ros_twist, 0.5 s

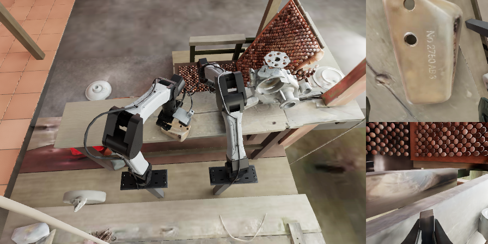R 472 -230 25, 21 -68 -70, 3 -72 70, 10. L 246 68 95, -1 1 -100, -90 44 1, 97. Camera -175 14 876, 46 0 -89, -5 -100 -2

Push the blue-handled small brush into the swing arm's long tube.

right_twist: {linear: {x: -0.026, y: -0.001, z: 0.003}, angular: {x: 0.01, y: -0.01, z: 0.00}}
right_gripper: {position: 0.000}
left_twist: {linear: {x: 0.000, y: 0.000, z: 0.000}, angular: {x: 0.00, y: 0.00, z: 0.00}}
left_gripper: {position: 0.098}
